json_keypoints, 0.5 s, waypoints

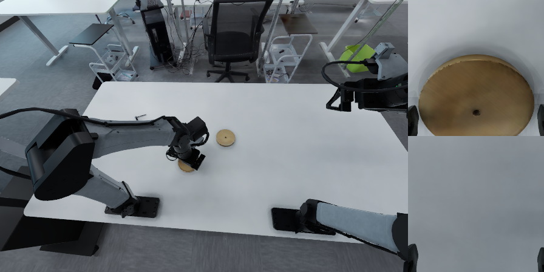R 275 -352 306, 45 2 -89, 2 -100 -1, 98. L 193 121 23, 1 -1 -100, -41 -91 1, 98. Camera -27 8 620, 50 8 -86, 8 -100 -4
{"right": {"points": [221.1, -353.9, 413.1, 273.9, -292.7, 306.5, 275.8, -410.9, 305.1]}, "left": {"points": [192.1, 122.0, 143.1, 168.6, 66.7, 23.6, 217.3, 174.4, 22.6]}}

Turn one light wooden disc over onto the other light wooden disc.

{"left": {"points": [193.1, 121.4, 139.1, 169.0, 67.3, 19.5, 216.9, 173.7, 18.7]}}
